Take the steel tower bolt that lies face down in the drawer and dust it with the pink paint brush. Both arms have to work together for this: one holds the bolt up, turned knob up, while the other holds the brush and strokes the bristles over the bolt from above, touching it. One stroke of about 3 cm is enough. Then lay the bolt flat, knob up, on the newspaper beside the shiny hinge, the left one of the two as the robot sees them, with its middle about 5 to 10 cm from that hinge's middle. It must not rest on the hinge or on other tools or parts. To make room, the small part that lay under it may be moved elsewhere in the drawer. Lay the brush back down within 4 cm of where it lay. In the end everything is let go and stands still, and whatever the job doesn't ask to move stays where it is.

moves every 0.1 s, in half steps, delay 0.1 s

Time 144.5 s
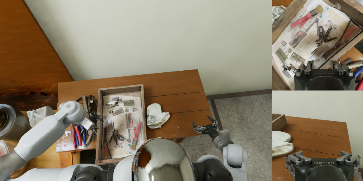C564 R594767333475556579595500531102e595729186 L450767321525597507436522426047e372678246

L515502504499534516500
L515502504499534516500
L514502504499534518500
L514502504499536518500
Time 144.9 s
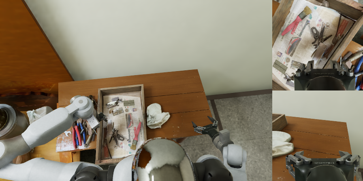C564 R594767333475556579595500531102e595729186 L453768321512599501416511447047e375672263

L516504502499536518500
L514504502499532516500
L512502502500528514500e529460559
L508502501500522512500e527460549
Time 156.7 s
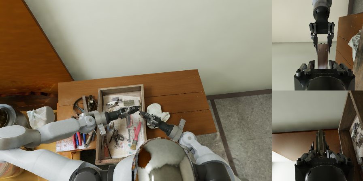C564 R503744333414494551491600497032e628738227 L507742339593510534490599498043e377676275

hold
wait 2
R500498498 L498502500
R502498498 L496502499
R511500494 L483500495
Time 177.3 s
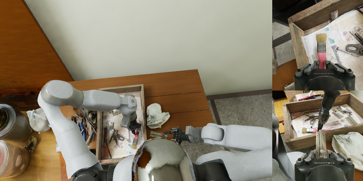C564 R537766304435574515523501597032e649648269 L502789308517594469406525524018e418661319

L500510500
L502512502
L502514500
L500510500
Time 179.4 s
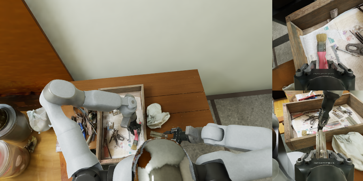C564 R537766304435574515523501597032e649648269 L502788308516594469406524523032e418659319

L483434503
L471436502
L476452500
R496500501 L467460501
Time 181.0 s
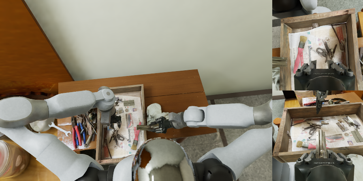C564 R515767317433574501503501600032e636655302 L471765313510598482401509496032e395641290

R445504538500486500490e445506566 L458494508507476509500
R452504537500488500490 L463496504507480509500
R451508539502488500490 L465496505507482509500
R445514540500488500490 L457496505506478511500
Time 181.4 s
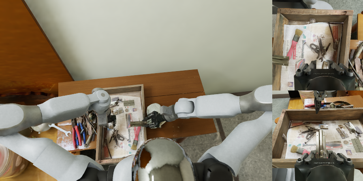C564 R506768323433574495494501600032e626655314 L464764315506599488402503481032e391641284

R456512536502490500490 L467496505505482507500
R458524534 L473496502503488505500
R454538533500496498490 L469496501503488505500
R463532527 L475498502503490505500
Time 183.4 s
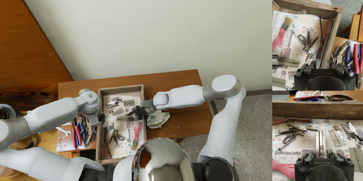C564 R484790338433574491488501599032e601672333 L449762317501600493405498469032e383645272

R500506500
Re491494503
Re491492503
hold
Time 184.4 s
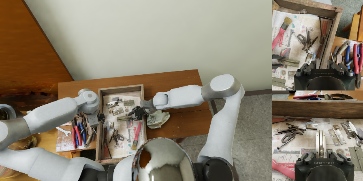C564 R484792338434574492488501599032e599672334 L449762317501600493405499468032e383645272

R500512498
R500512498
R500510498e485496506
R500510498e483494505
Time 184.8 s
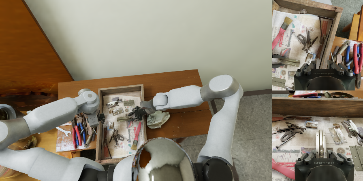C564 R484794338433574492488501599032e598673334 L449762317501600493405499468032e383645272

R502510500
R500500500
R500500500
hold
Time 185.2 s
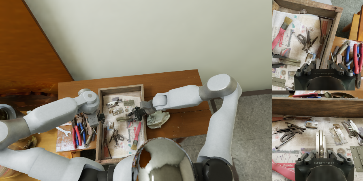C564 R484794338433574492488501599032e597672335 L449762317501600493405499468032e383645272

hold
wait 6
R500500500500500502514
R500500500500500502514
R502502500500500500512
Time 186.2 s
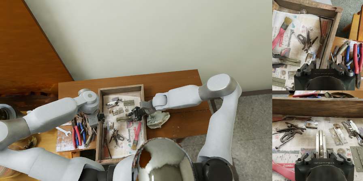C564 R484794338433574491488501599040e597672335 L449762317501600493405499468032e383645272

R502502500
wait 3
R502498500
R502494500
R506482501
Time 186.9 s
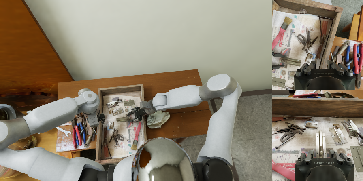C564 R484794338433574492488501599043e597672335 L449762317501600493405499468032e383645272

R506472499
R512460502
R514452500
R528440504
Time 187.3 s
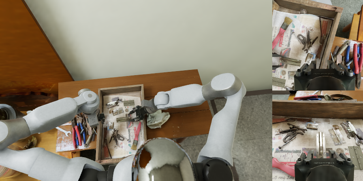C564 R486789338434574492488501599043e600668333 L449762317501600493405499468032e383645272

R540434504
R555430509
R564426508
R559430509
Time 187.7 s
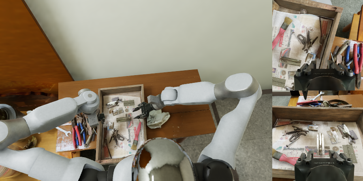C564 R496776339433574491488501599043e610659327 L449762317501600493405499468032e383645272

R553436508
R538456504e544482462
R524470504e533492473
R506482499
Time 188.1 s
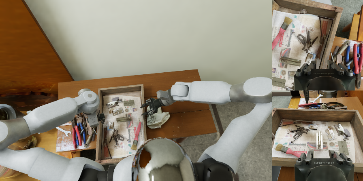C564 R507766341434574491489501599043e620652318 L449762317501600493405499468032e383645272

R498490500
R496494497
R496494497
R496496499
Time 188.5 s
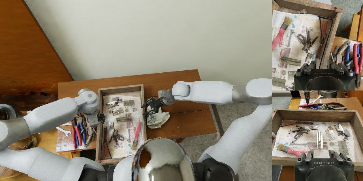C564 R507765341434574492489501599044e621652317 L449762317501600493405499468032e383645272

R496496499
R498496500
hold
hold
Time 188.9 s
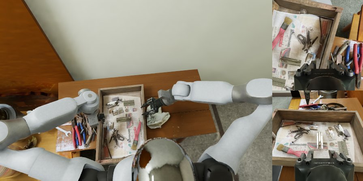C564 R506764341433574492488501599044e621652317 L449762317501600493405499468032e383645272

hold
hold
hold
hold
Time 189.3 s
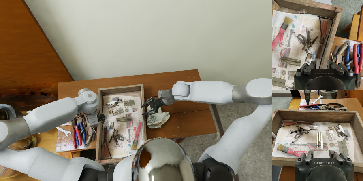C564 R506764341433574492488501599044e621652317 L449762317501600493405499468032e383645272

hold
hold
hold
hold
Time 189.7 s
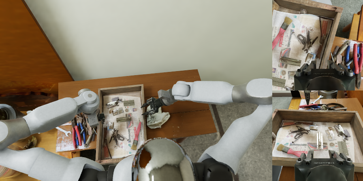C564 R506764341433574492488501599044e621652317 L449762317501600493405499468032e383645272

done
